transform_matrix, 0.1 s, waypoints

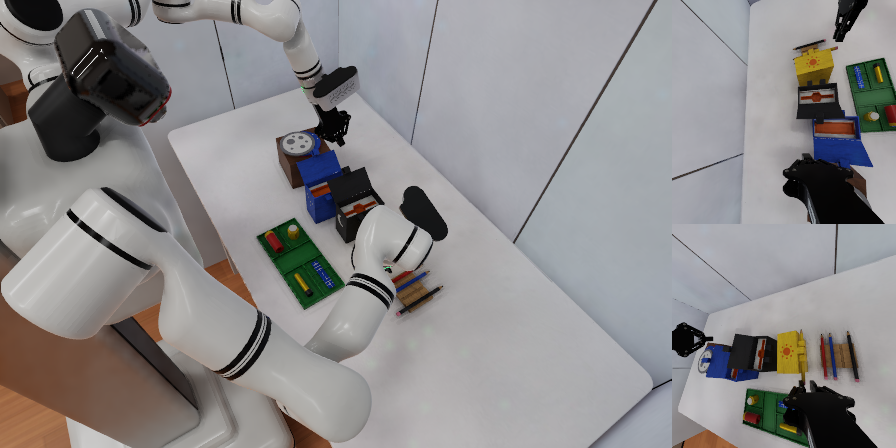R 372 -136 115, 23 43 -87, 6 -90 -43, 15. L 478 158 157, 29 -15 -95, -95 3 -30, 0. Camera 66 -501 847, 31 52 -80, 85 -52 0
right matrix: 0.972 0.060 0.229 0.372 -0.046 -0.902 0.429 -0.136 0.233 -0.427 -0.874 0.115; gripper: 0.015
left matrix: -0.073 -0.954 0.289 0.478 -0.988 0.030 -0.148 0.158 0.133 -0.297 -0.946 0.157; gripper: 0.000

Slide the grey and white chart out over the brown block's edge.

right matrix: 0.970 0.056 0.236 0.372 -0.049 -0.908 0.416 -0.135 0.238 -0.415 -0.878 0.114; gripper: 0.014
left matrix: -0.091 -0.947 0.308 0.476 -0.992 0.060 -0.109 0.193 0.085 -0.315 -0.945 0.150
